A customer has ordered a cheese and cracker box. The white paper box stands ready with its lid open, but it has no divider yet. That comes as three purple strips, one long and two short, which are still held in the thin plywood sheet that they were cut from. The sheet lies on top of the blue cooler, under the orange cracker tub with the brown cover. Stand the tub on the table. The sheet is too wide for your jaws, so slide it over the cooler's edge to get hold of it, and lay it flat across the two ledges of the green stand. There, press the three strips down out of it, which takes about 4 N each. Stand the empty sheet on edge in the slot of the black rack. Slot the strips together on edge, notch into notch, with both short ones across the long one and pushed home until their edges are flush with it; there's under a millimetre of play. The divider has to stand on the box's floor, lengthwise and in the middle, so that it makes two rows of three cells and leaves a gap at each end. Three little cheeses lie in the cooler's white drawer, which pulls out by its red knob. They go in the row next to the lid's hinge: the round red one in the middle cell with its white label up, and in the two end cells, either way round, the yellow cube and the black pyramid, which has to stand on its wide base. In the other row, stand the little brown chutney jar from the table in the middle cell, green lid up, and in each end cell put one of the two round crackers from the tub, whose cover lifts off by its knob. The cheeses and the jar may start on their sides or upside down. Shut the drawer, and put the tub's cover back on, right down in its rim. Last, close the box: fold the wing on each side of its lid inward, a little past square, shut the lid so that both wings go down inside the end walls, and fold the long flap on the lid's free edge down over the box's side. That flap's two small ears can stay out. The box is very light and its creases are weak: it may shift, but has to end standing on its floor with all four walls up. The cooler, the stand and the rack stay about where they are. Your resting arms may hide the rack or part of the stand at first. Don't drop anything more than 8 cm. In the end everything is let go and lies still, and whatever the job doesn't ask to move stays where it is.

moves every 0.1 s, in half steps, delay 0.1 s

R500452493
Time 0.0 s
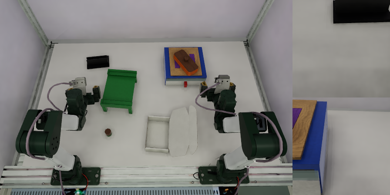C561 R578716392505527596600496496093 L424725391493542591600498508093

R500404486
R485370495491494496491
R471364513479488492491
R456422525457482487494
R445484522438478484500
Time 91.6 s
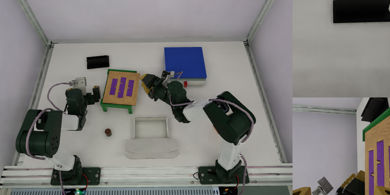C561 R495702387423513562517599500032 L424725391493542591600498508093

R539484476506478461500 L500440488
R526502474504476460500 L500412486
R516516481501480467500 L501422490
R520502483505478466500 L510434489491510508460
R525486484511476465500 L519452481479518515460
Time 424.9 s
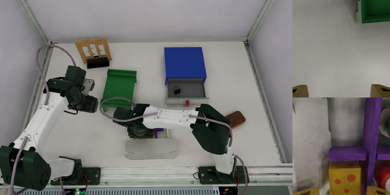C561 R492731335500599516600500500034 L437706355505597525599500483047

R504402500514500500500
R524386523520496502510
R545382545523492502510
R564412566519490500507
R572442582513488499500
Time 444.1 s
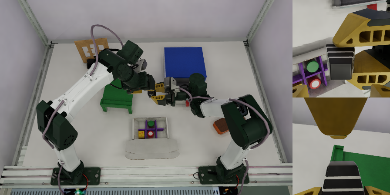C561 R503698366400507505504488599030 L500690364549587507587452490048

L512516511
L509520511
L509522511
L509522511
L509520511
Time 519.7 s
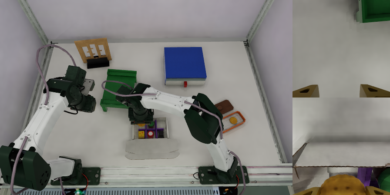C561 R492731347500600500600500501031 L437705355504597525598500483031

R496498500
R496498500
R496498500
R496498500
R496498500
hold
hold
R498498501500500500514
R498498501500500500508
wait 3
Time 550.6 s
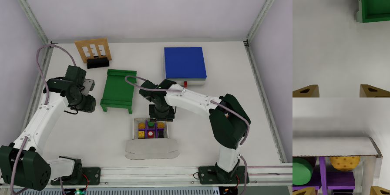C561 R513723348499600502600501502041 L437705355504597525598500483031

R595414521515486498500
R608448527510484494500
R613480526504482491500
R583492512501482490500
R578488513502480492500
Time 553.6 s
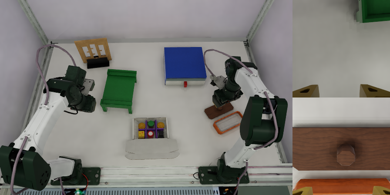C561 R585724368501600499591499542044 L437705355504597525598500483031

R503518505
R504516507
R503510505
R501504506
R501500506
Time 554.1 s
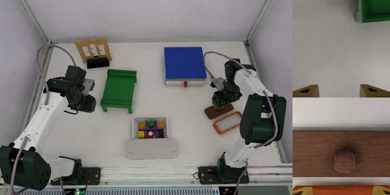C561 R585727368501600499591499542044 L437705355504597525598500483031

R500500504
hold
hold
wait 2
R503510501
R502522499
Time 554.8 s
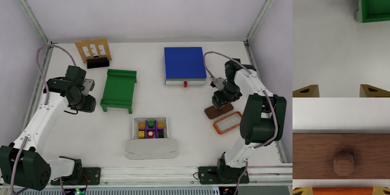C561 R585727368500600500591500542044 L437705355504597525598500483031

R502532499
R501534502
R501522506
R501518509
R501516509
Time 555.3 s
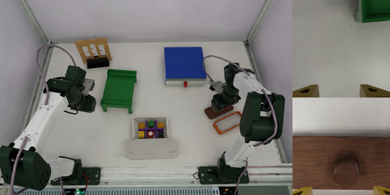C561 R585733367500600499591501542044 L437705355504597525598500483031

R501518506
R500514504
R500512504
R500512504
R500516504
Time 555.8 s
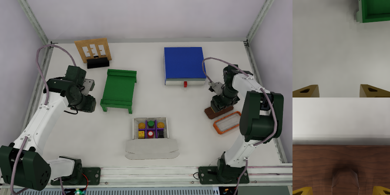C561 R585736368500600500591500542044 L437705355504597525598500483031

R500516504
R500510504
R500504504
hold
hold
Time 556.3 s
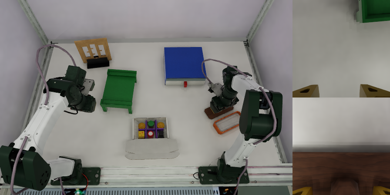C561 R585738368500600500591500542044 L437705355504597525598500483031

hold
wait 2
R502500499499500498495
R502500499499500498495
R502500499500500500490
R502500499500500500490
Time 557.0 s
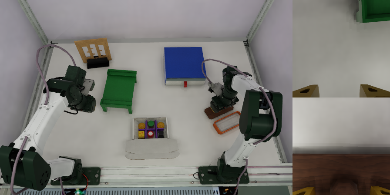C561 R585738368500600501591500542037 L437705355504597525598500483031

R501500497499500498490
R500500500500500500490
R500500500500500500490
R500500500500500500490
R500500500500500500490
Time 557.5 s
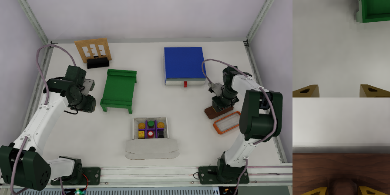C561 R586738368500600500591500542020 L437705355504597525598500483031

R500500500499500498490
R499500498499500498495
R500500500500500500495
R500500500500500500495
R500500500499500498505
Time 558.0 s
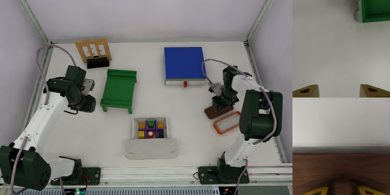C561 R586738368500600500591500542019 L437705355504597525598500483031

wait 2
R500484500
R499468498
R500438500
R500410500
R507392489
R515388467
R524412433
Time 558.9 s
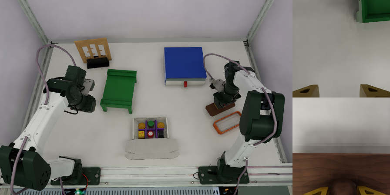C561 R586728368500600500591500542020 L437705355504597525598500483031

R532440419
R526464425
R520486426
R515494441
R515494448
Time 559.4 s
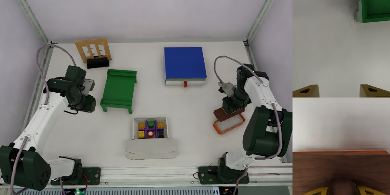C561 R592723356499600499591501541020 L437705355504597525598500483031

R514490458
R509486473503496498500
R504492483505496497500
R501498490505496497500
R503502493
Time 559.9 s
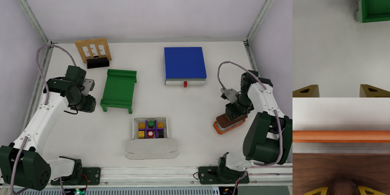C561 R593725350499600497591502542020 L437705355504597525598500483031

R504502500508500497500
R506502506510500496500
R505500504508500497500
R504494507508500497500
R504490507508500497500
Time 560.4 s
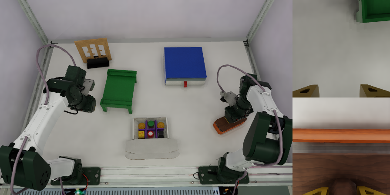C561 R593727349499600498591502542020 L437705355504597525598500483031

R503490505507500496500
R502490503505500497500
R501490502
R503488501
R501488502
R501488502
R503488501
R501488502
R501490502
R503490501
R503488501
R501488502
R501488502
R501488502
R503488501
R503488501
R501490502
R501490502
R503490501
R501490502
R503490501
R503490501
R503490501
R501490502
R501490502
R503490501
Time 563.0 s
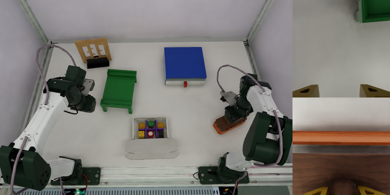C561 R593727350499600499591501542020 L437705355504597525598500483031

R503492501
R503492501
R503492501
R503492501
R503492501
R503492501
R502496499
hold
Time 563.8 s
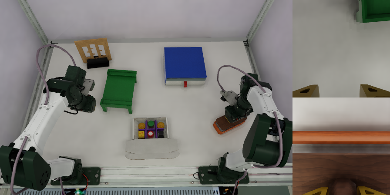C561 R594726350500600501591500542020 L437705355504597525598500483031

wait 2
R502502499
R502506499
R501508497
R502510499
R503514501
R502516503
R502520503
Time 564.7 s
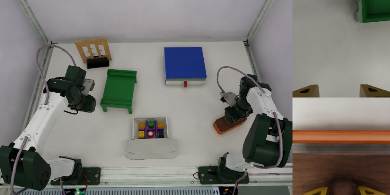C561 R593728349499600500591501542020 L437705355504597525598500483031

R503518505
R503518505
R503516505
R503518505
R502514503
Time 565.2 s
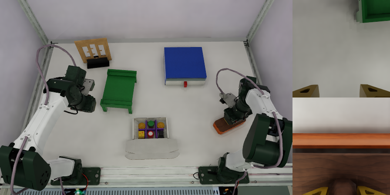C561 R593730349500600501591500542020 L437705355504597525598500483031

R502512503
R502510503
R503510501
R503510501
R503510501
R503510501
R503510501
R503510501
R502510499
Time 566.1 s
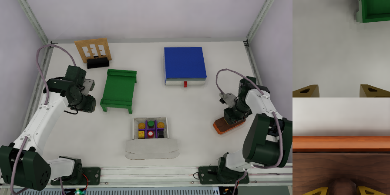C561 R593731350500600502591499542020 L437705355504597525598500483031

R502508499
R500504500
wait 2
R499506498
R499510498
R499510498
R500506500
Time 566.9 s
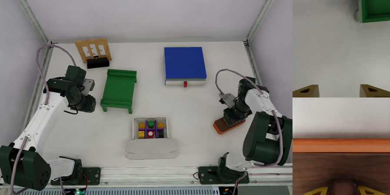C561 R593732350500600501591500542020 L437705355504597525598500483031

hold
hold
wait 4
R500504500500500500523
R500504500500500500523
R500502500500500500514
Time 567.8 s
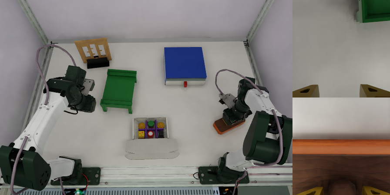C561 R594733350500600501591500542041 L437705355504597525598500483031

hold
hold
hold
R498498497
R498498497
R498498497
R499498498
R499498498
R498498497
R498498497
R499498498
R498498497
R498498497
R498498497
R499498498
R499498498
R499498498
hold
R499498498
hold
R499498498
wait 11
R499480498 L507502493508516497529
R500462500 L517502485514530496529
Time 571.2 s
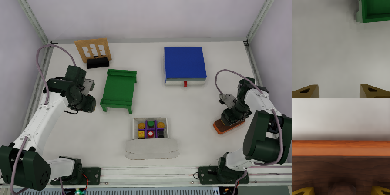C561 R593733350500600500591500542041 L437706355504597525598500482043

R498432501 L522502482517540494515
R501408509504498500500 L528498485518544491500
R498404508506496501500 L528496492518542491500
R480424498505482508518 L531500490518548491500
R460444489504468514518 L537500487520552490500
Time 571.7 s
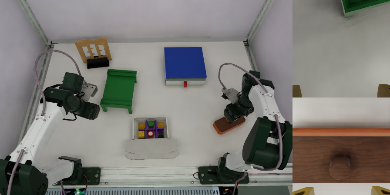C561 R594719350500600503590499543049 L439706350513594530592500462059

R445466487505456520510 L539498483523558488500
R436476495510450524500 L540498485525560487500
R432482500514448527500 L540498485525560487500
R429488499515446528500 L540496485525560487500
R429494495515446528500 L540496485525560487500
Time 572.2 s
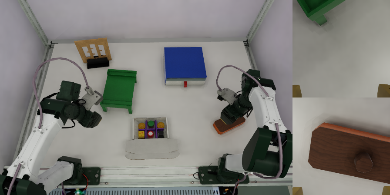C561 R585715348490599505576504565059 L444707346528590533575501434059

R426500491513446529500 L542496484527560486500
R427498489516446530500 L541496482527562486500
R426496491519446531500 L542496481527562486500
R428494490521446530500 L542494481527562486500
R428492493522446531500 L541494479527562486500
